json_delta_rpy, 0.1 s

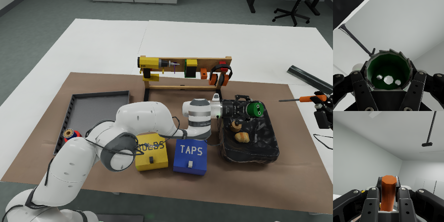R 424 -443 437, 47 77 43, 73 -61 30, 21. L 528 -364 216, 1 -99 11, 79 7 61, 66. Camera 17 7 866, 58 7 -81, 10 -100 -1

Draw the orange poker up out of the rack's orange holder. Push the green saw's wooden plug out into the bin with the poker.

{"right": {"position": {"x": -1.6, "y": -0.8, "z": 1.8}, "grip": 0.00}, "left": {"position": {"x": -1.5, "y": 14.2, "z": 0.6}, "rotation": {"roll": 1.1, "pitch": -7.5, "yaw": -0.6}, "grip": 0.29}}
